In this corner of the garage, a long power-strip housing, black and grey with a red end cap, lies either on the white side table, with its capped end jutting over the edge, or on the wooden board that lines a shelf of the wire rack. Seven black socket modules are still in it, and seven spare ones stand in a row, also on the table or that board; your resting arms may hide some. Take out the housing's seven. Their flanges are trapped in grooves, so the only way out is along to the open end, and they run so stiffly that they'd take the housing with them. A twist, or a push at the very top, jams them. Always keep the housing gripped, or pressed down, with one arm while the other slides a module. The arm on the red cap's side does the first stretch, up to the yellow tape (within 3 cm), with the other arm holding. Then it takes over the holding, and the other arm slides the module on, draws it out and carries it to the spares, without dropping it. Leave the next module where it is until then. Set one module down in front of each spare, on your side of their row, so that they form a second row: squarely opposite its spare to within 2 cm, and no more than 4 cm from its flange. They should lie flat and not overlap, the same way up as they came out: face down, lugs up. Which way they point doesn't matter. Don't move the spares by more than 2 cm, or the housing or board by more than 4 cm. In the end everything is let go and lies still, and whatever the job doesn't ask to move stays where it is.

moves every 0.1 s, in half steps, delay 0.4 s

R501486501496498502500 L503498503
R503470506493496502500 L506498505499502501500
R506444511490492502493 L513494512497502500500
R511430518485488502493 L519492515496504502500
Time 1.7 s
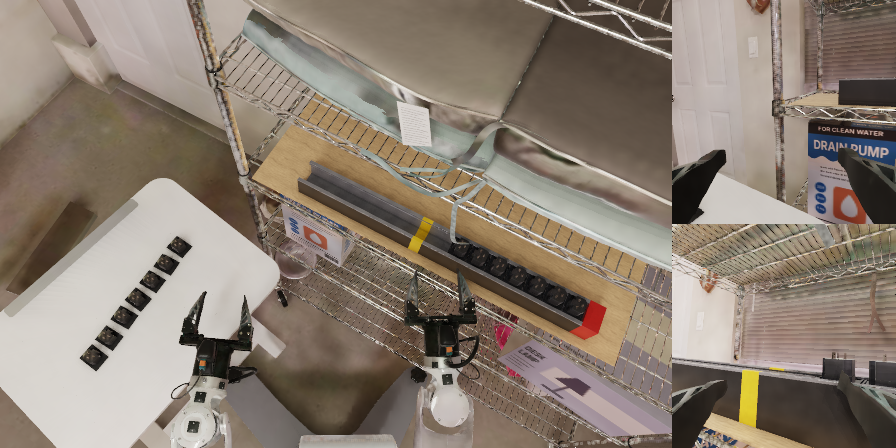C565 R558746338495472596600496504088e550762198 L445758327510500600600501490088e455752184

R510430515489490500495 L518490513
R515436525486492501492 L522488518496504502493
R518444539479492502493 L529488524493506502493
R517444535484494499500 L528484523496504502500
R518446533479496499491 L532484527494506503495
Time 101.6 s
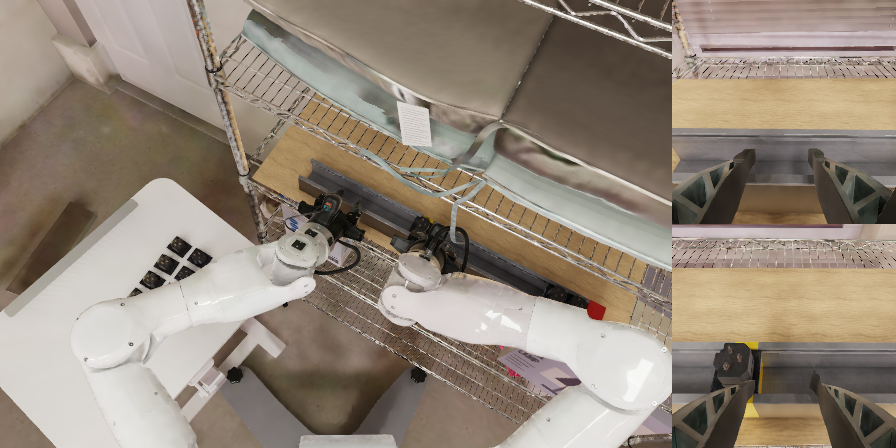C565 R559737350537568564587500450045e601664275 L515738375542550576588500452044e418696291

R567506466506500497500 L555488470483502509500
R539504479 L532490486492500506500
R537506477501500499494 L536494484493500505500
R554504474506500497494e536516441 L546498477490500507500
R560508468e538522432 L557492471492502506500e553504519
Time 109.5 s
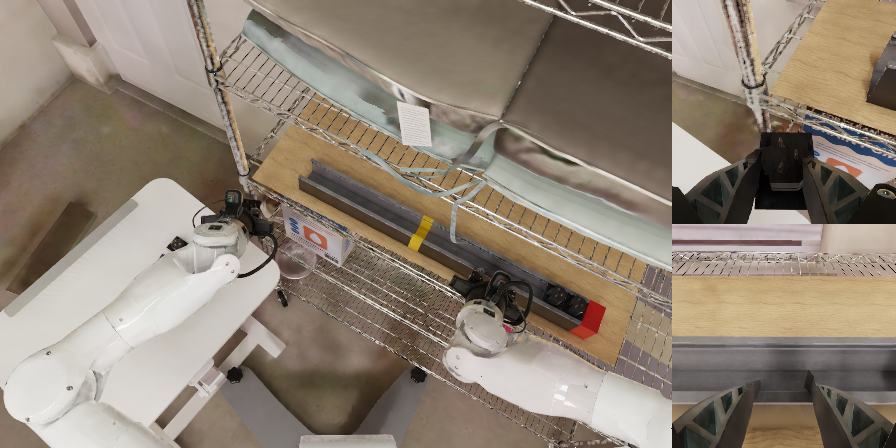C565 R587744336540558571587501450039e618667251 L455747372505571570600500492028e397698270

R501516490 L473524467500486500490e488518478
R501516490 L460528461500480500490
R501516490 L454538452499476499490
R501516490 L472526466499484499490
R501516490 L470526467500484500490
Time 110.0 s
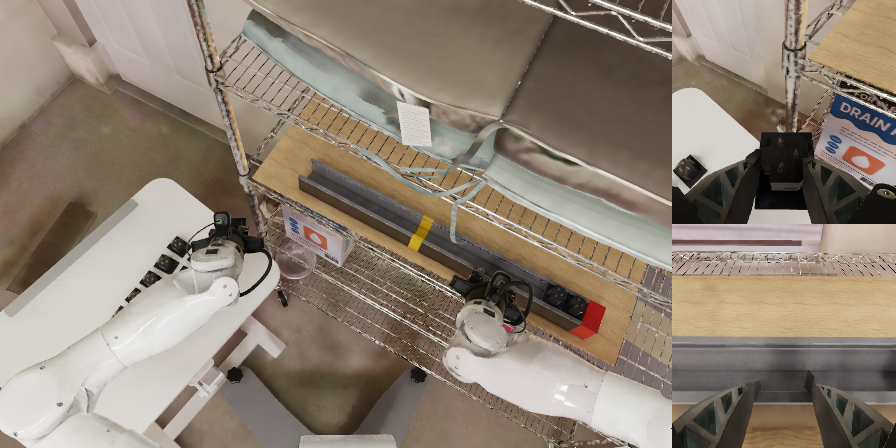C565 R587744336540558571587501450039e618667251 L446753364493570571599500510028e393700265

R501516490 L460530461500478500490
R501516490 L453540448497476500490
R501516490 L470526467500484500490
R501516490 L470526467500484500490
R501516490 L462530459500478500490
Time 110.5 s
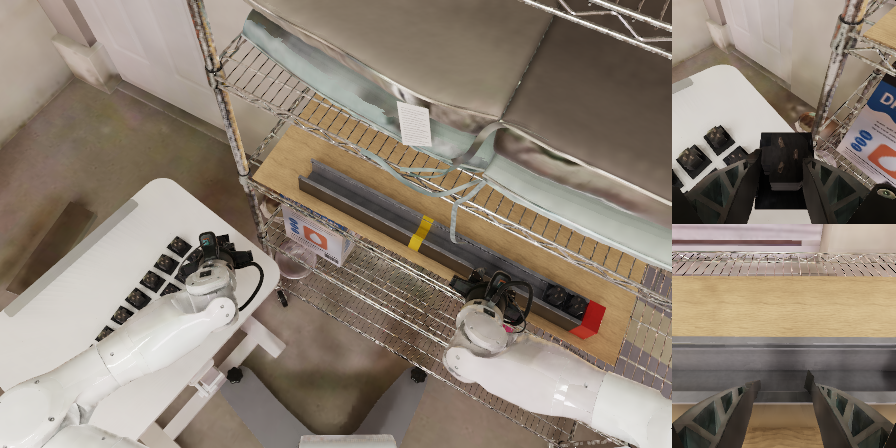C565 R587744336540558571587501450039e618667251 L436760354480571568596500529028e391702259

R501516490 L451538450499476501490
R501516490 L469526466499484501490
R501516490 L469526466499484499490
R501516490 L462530459500478500490
R501516490 L451538450499474501490
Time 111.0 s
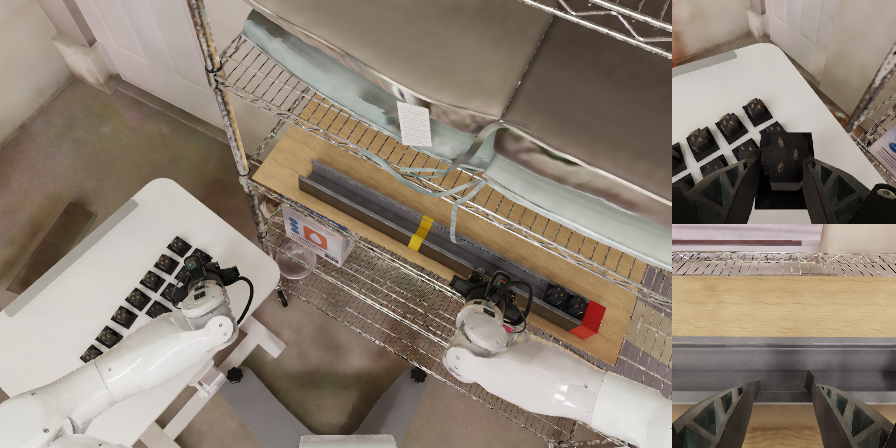C565 R587744336540558571587501450039e618667251 L426768344468570563589500546028e389703254

R501516490 L470526467500484500490
R501516490 L468526467500484500490
R501516490 L460530461500478500490
R501516490 L454538449497476500490
R501516490 L468524467500484500490
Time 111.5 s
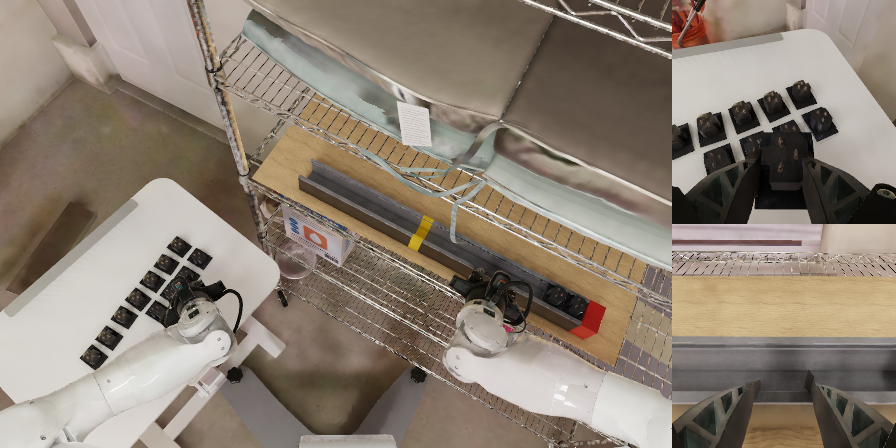C565 R587744336540558571587501450039e618667251 L417775335457571556580500560028e388703251

R501516490 L466524466500482500490
R501516490 L459530459500478500490
R501516490 L454534455497478500490
R501516490 L466524466499484501490
R501516490 L473520473500486500490
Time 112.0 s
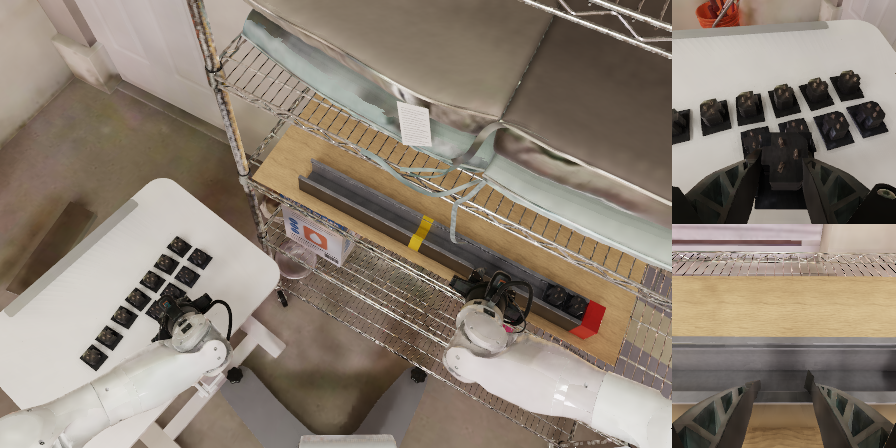C565 R587744336540558571587501450039e618667251 L408781326449571549568499573028e387704247

R501516490 L476518475500488500490
R501516490 L478516480500488500490
R501516490 L482512484500490500490
R501516490 L487510485499492501490
R501516490 L488510486
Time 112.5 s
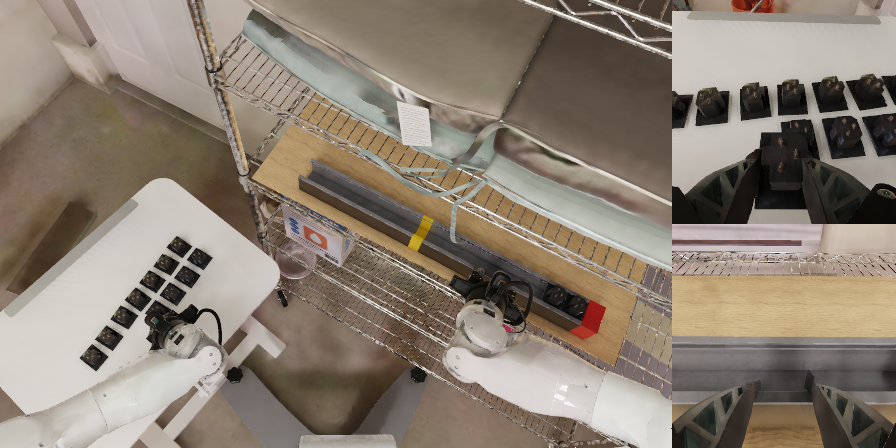C565 R587744336540558571587501450039e618667251 L400787318442571540556500583028e387704246

R501516490 L490510488500496500490
R501516490 L488508489500494500490
R501516490 L488508489500494500490
R501516490 L491506492
R501516490 L497504494
